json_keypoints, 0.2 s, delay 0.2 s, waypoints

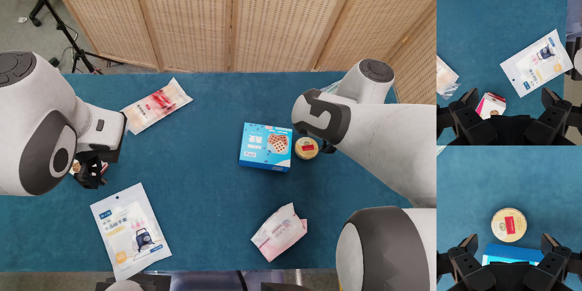R 512 -296 124, 2 0 -100, -100 -6 -2, 85. L 329 259 307, -2 0 -100, -100 0 2, 85. Camera 140 -8 904, 38 3 -92, 7 -100 0
{"right": {"points": [510.5, -295.9, 244.4, 564.7, -292.2, 125.3, 460.2, -298.9, 123.6]}, "left": {"points": [330.9, 258.6, 427.1, 276.1, 258.8, 308.2, 381.0, 258.6, 306.0]}}

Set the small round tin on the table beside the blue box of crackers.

{"right": {"points": [494.3, -305.5, 276.6, 546.3, -301.3, 156.4, 441.6, -309.1, 156.7]}}
